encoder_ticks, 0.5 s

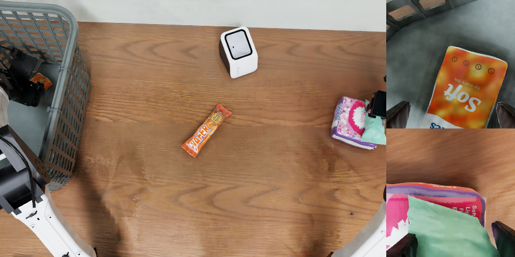R joints -25 127 101 -48 -4 -13, 446 -465 63, 29 -7 -95, -23 -97 0, 55. L joints 35 138 112 -37 15 49, 503 523 59, 51 4 -86, -28 -94 -21, 70. Camera 69 56 888, 36 0 -93, 2 -100 1
1758,3492,3200,1507,2000,1902,55,2442,3615,3317,1632,2215,2603,70

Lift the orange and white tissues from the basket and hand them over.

1755,3489,3194,1511,1999,1899,48,2443,3621,3305,1640,2205,2604,71
